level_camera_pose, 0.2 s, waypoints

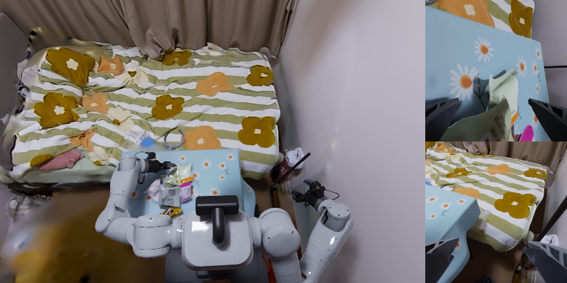R 432 1142 375, -33 58 74, 92 2 39, 79. L -215 1312 530, 72 65 24, 69 -72 -12, 79. Camera 1383, 2 88 47, 100 -2 0
R608785344467558574592502539079 L446828382572565524569428488079

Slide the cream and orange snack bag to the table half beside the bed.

L446829382572566523569429488079
